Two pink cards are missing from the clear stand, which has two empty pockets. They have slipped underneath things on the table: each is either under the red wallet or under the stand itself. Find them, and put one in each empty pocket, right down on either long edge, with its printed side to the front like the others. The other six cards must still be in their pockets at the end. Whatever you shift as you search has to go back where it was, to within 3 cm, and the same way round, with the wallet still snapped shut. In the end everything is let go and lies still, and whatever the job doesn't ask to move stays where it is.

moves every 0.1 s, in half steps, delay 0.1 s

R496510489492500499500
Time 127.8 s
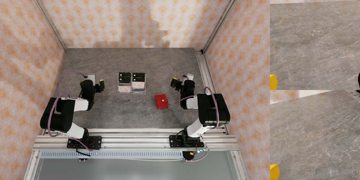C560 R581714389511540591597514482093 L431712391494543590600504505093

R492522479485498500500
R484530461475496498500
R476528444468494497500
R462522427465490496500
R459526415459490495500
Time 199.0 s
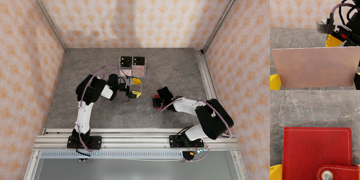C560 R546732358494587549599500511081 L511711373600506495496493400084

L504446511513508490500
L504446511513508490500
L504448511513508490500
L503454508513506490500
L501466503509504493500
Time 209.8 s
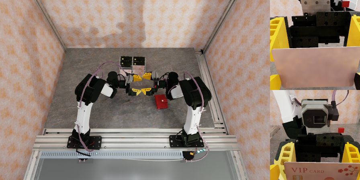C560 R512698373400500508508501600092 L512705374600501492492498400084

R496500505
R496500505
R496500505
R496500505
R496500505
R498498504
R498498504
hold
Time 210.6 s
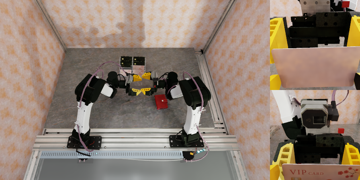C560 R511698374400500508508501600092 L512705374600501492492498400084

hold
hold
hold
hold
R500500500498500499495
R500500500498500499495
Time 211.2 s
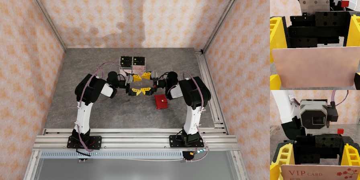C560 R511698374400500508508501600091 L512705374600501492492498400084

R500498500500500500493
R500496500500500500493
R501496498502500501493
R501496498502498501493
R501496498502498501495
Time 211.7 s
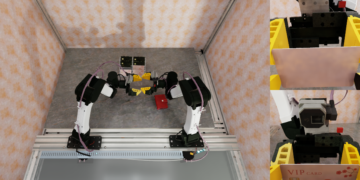C560 R511698374400500509509502600084 L512705374600501492492498400084

R501496498502498501495
R501496498502498501506
R501496498
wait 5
L498500499500500500514
L500500500500500500509
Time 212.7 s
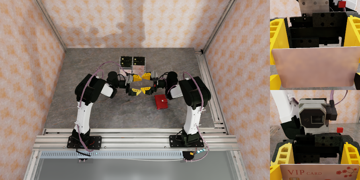C560 R511698374400500509509502600084 L512705374600501492492498400086

L500500500500500500507
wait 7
L492500499
L486500496500502500500
R504504500498502499500 L470502498497500503500
R506504501 L454506500494498504500
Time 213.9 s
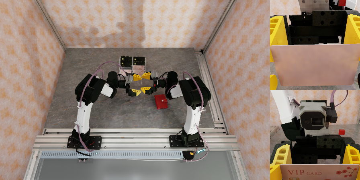C560 R511697374400500508508501600084 L511705375600501492492498400092

R508504508496510498500 L434508502490492509500
R506506516496516498500 L421502501489488510500
R507506529497526497500 L413490499492482514500
R506506542496536494500 L409486500495478517500
R506504537498534495500 L433490495496482514500
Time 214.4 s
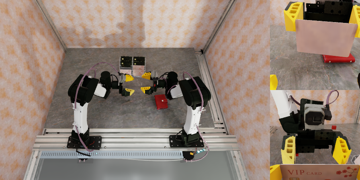C560 R511698376401500513513502599084 L498707377600508503504490401092

R500502546499540493500 L432496497495476517500
R493498551501546492500 L425502496493470521500
R492496544503540493500 L434502497494474519500
R487496549503546493500 L427494503498470519500
R489496556504550491500 L424498500496468520500
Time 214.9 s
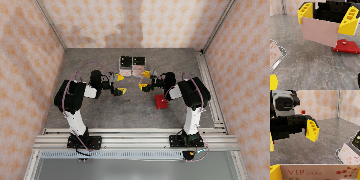C560 R510700383405504532533506594084 L484705378597518519521491403092

R490494548504544491500 L435504494493474517500
R490490552504546491500 L429496498495472517500
R491484561507552490500 L425496498494470519500
R492478553509544493500 L436500492493474517500
R488474558509546493500 L435494494495474515500
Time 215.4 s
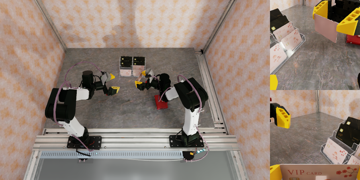C560 R505703390417511555555506583084 L469702380587529539543493410092

R490476563508552491500 L435494494495474515500
R485480570505558489500 L433492495496474514500
R482488571502562490500 L439486495499476513500
R489498571498564488500 L459490493500484509500
R494512574496566489500 L473494493499490506500
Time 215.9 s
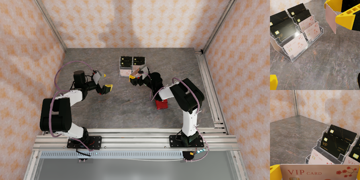C560 R499699398432511573573502568084 L458699382579535551556497417092

R496524570492568488500 L483496493500496504500
R497526568490568489500 L491496492
R495522563490566489500 L494492493
R498520560490566489500 L496488494
R499520558490566489500 L497486497
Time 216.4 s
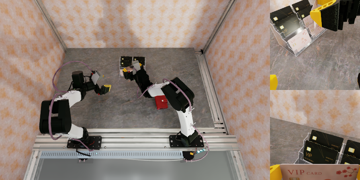C560 R492700410460515591592500540084 L456700381576537553558496419092

R497524553490566489500 L497486497
R495526548490560489500 L497488497
R496528540491554492500 L499494497
R507528525491542492500
R509530519492534492500
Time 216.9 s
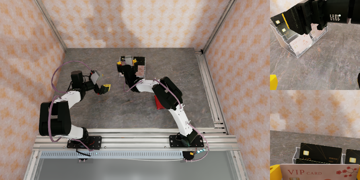C560 R486700421489518598599499511084 L456698381576536554558499419092

R506528516494530493500
R499524517495524496500
R495524511497520497500
R498524506497516497500
R498524504499514497500
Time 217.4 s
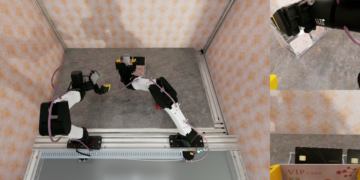C560 R485702425501520598600500499084 L456698381576536554558499419092

R499526502499510497500
R500526500499508497500
R501524498499506497500
R501518498499506497500
R501514498501506498500
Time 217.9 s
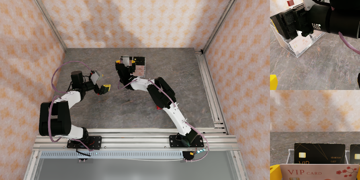C560 R485705425503521598600500497084 L456698381576537554558498419092

R501512498502506496500
R501512498500506496500
R501512498502506496500
R501510498502506496500
R501508498501506498500
hold
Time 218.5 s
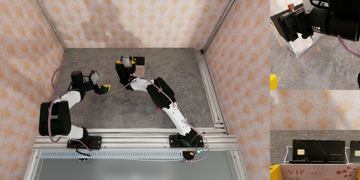C560 R485707425504521598600499496084 L456698381576537554558498419092

R499492502
R499492502
hold
hold
hold
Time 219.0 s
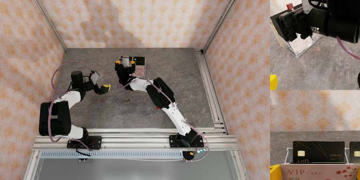C560 R484706425506520598600499494084 L456698381576537554558498419092

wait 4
R499504497
R497504497499502497500
R495508496
R493510495500502500500
R494514493
R496514494
R499510497
R501510498
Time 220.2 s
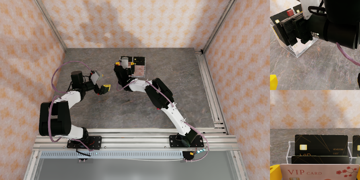C560 R483709424507520598600498494084 L456698381576537554558498419092

R501508498
R501504498
hold
hold
R501496498
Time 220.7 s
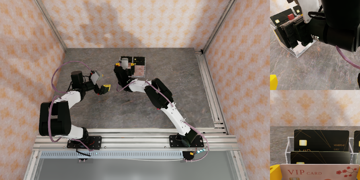C560 R483711424507521598600498493084 L456698381576537554558498419092

hold
hold
R502504496
R503506497
R503508497
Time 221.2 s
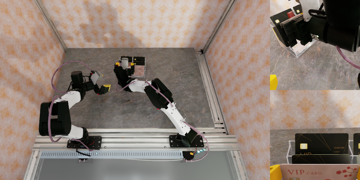C560 R483710424507519598600500493084 L456698381576537554558498419092

R503504499
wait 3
R500500500
hold
R500504500
R500508500
R501512498
R501516498
R499522497
R499524497
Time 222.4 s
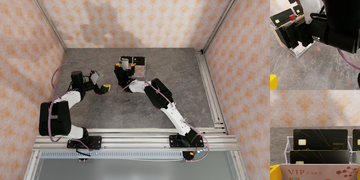C560 R484711424507520598600499493085 L456698381576537554558498419092

R499522497
R497522497
R497520497
R497520497
R498520495
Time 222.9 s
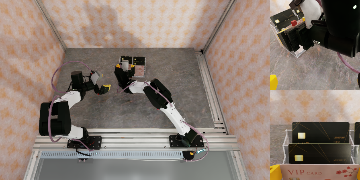C560 R484714424507520598600499493085 L456698381576537554558498419092

R498520495
R499514497
R499510497
R498508499
R498506499
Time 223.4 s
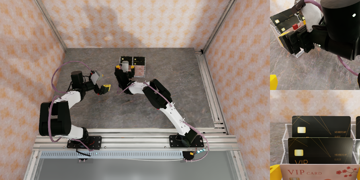C560 R484716423507520598600499493085 L456698381576537554558498419092

R498508499
R498506499
hold
hold
hold
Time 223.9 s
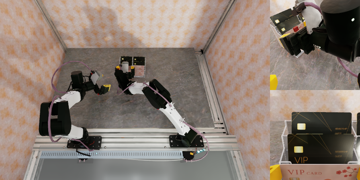C560 R483717423507520598600499493085 L456698381576537554558498419092

hold
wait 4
R500498500498500499514
R500498500498500499508
R500498500500500500506
hold
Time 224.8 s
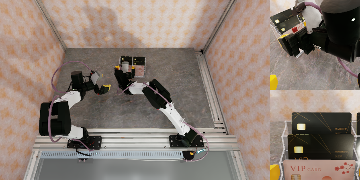C560 R483717423507520598600499493092 L456698381576537554558498419092

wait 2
R501496498
R501492494
R503490484499500497500
R503488473497500497500
R512492453491500496500
R517482440488500497500
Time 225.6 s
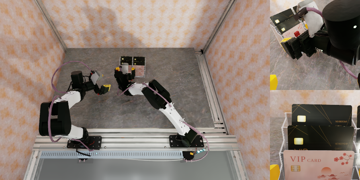C560 R484720420507522597600497493092 L456698381576537554558498419092

R527480427481500498500
R530478426480500500500
R529474438483502504500
R529478449484502506500
R529488458486502507500
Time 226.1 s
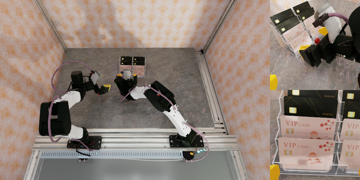C560 R487722407507533594600494495092 L456698381576537554558498419092

R530494461484502506500
R523492466487500505500
R516486472488498508500
R511482479492496509500
R509482480492496509500
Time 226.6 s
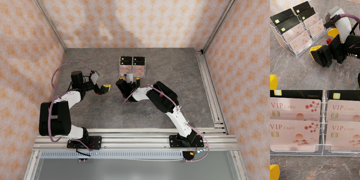C560 R492726401509540591600494492092 L456698381576537554558498419092

R507482483494496508500
R508480492494498508500
R507478499497498507500
R506476502497498507500
R506476507
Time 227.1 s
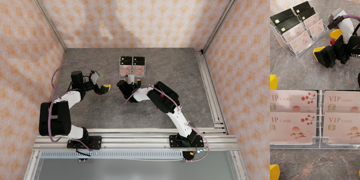C560 R493727400508543590600496493092 L456698381576537554558498419092

R505474504
R505474504
R504474502
R504474502
R504472502
R504472502
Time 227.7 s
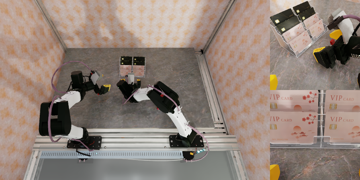C560 R493727399507543590600497493092 L456698381576537554558498419092

R506474502
R506480502
R506496501
R505508498
R503510497
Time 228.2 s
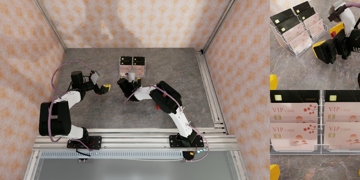C560 R493723400505543590600500494092 L456698381576537554558498419092

R501506498
hold
hold
R498504506502500501495
R498504510502500501495
R498508519502500501493
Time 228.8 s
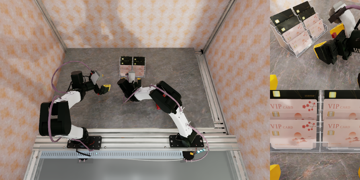C560 R494724400506544590600499494087 L456698381576537554558498419092

R500512530502500501493
R500516539502498501493
R495518546502498501493
R492526544503496499493
R488528538502496496493
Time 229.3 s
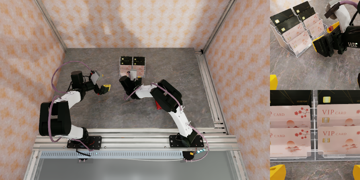C560 R496724404507544590600501492076 L456698381576537554558498419092

R486526527502496496493
R486522527503496497493
R486520527503496497493
R489522526503496497493
R491522526502496496493
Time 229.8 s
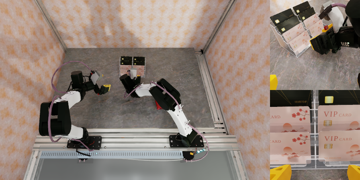C560 R496726408507544589600501492063 L456698381576537554558498419092

R490522528502496496493
R487520525
R487520520
R489522515
R489522515
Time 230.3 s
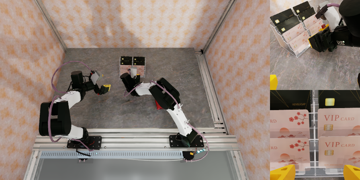C560 R496726411506544589600501492056 L456698381576537554558498419092

R490520513
R490520513
R490518513
R488518512
R492516509
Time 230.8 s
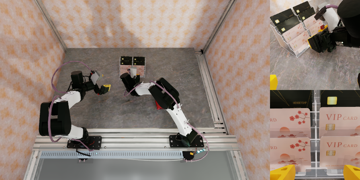C560 R496727411506544589600500493056 L456698381576537554558498419092

R495508507
R496498505
R496492505
R497496501
hold
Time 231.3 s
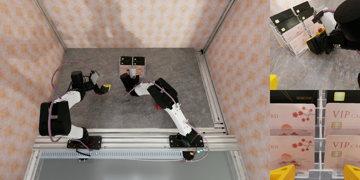C560 R495729413506544590600499494056 L456698381576537554558498419092

hold
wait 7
R503504499500502500491
R503504499500502500491
R503504499500502500482
R503504499500500500482
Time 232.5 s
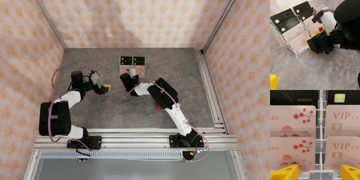C560 R495729413505543590600499494044 L456698381576537554558498419092

R503504499500500500482
R503504499500500500482
R501502498500500500482
R503504499500500500483
R501504498500500500491
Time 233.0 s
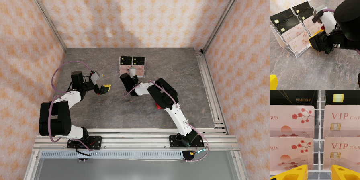C560 R495729413505543590600499494027 L456698381576537554558498419092

R501502498500500500491
R501502498500500500491
hold
hold
hold
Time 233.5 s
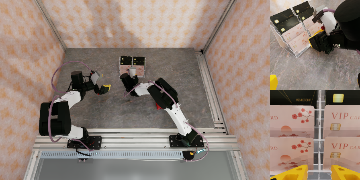C560 R495729413505543590600499494027 L456698381576537554558498419092

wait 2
R503500499499502497490
R503494497
R505488498
R504480495
R506470492
R505464478
R508456466
R509454445501504498490
R502452431
R496452418
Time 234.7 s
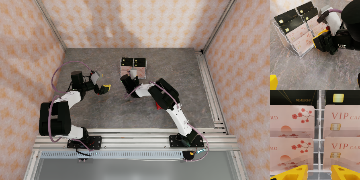C560 R497729408507544590600499493027 L456698381576537554558498419092

R492452412503502497490
R496452409
R498454410504502495490
R500454415504502495490
R499456426505502498490
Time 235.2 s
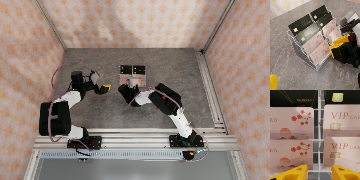C560 R495728388506545589600499494027 L456698381576537554558498419092

R503456449505504498490
R501458457505504498490
R501460463505504498490
R503460468505502498490
R500466474
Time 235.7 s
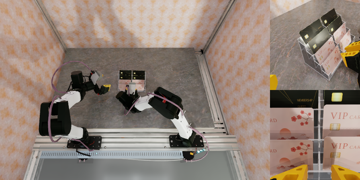C560 R494729380505545589600500494027 L456698381576537554558498419092

R500472480505500498490
R502472486
R501476487
R500482491
R499486493
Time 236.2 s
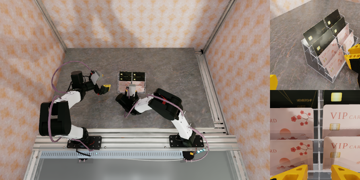C560 R494729378505543590600501494027 L456698381576537554558498419092

R499490493
R499494493
R501496492
R501498492
R501498494
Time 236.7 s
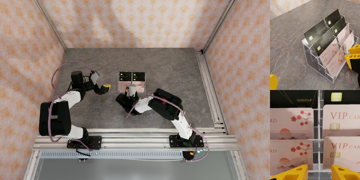C560 R494729378505543590600501494027 L456698381576537554558498419092

R501498494
R501498494
R501498494
R501498494
R501498494
R500498496
R500498496
hold
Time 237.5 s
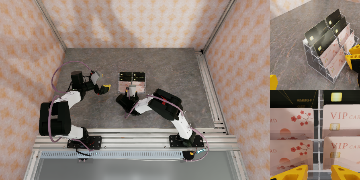C560 R494729377505542591600501494027 L456698381576537554558498419092

hold
hold
R501498498497500497540
R503498499497500497540
R500496500498500499540
R498492506501500503528
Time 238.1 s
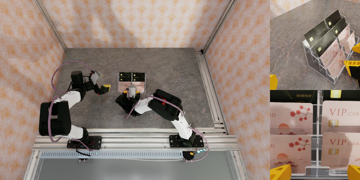C560 R495730376506544590600497495068 L456698381576537554558498419092

R495490507502500505520
R495490507502500505507
R495490507
R495490507
R495490507
R497490501501500503500
R497488497
R500484485500502500500
R503480477501502498500
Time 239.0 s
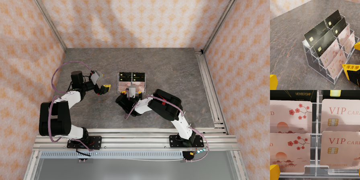C560 R495730376506544590600497495092 L456698381576537554558498419092

R510468461500502496500
R518456449501502494500
R527448442501504494500
R534446441501506494500
R535450450500506496500
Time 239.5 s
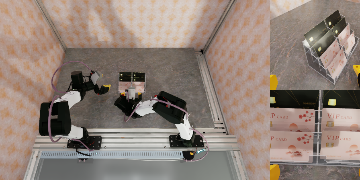C560 R494722369504544590600497497092 L456698381576537554558498419092

R537454455502506496500
R533464469501506498500
R527474477503506499500
R522488485501506498500
R521498487502504496500
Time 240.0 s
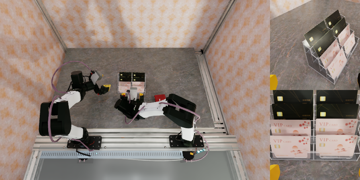C560 R496713363503544590600501496092 L456698381576537554558498419092

R518502488502504494500
R517500490502504494500
R515496491
R514498493
R513498495
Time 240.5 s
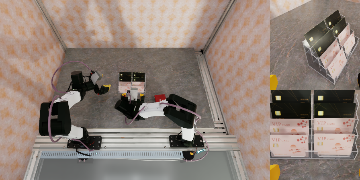C560 R497713362504543590600500495092 L456698381576537554558498419092

R511498496
R507498499
R503500499
hold
hold
